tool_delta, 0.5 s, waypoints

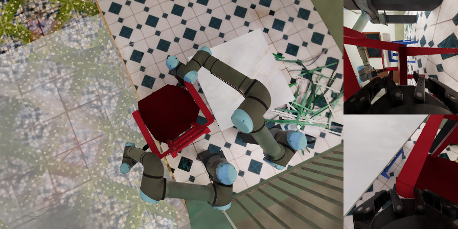R 105 1200 362, 33 94 -11, -50 7 -86, 46. L -156 1379 -76, 72 5 69, -6 100 0, 66. Camera 1197, 0 99 10, 100 0 0

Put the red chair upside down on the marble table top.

R500500500500500500460 L503502549506502499500
